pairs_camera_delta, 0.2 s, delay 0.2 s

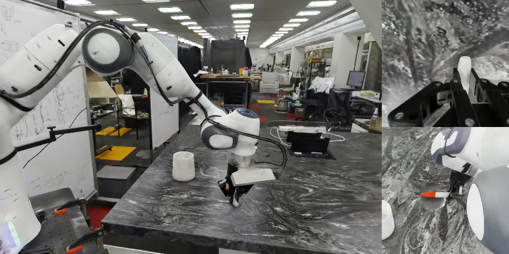R 156 264 904, -4 90 44, -97 6 -22, 19. Camera 514, 0 -96 -27

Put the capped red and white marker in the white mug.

position x=-19 y=-126 z=-9 rotation rx=-19.3 ry=-4.0 rz=-6.7 grip=-19
